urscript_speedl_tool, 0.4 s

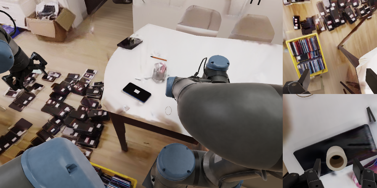R 279 755 497, 0 100 0, 58 0 81, 54. L -415 528 480, 3 99 15, 56 -14 82, 87. Camera 818, 0 78 62, 100 1 0

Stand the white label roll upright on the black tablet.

speedl(in_tool([0.000, 0.000, -0.051, 0.00, 0.00, 0.00]), a=5) # right
rq_move(97) # right
speedl(in_tool([0.000, 0.000, 0.000, 0.00, 0.00, 0.00]), a=5) # left
rq_move(0) # left
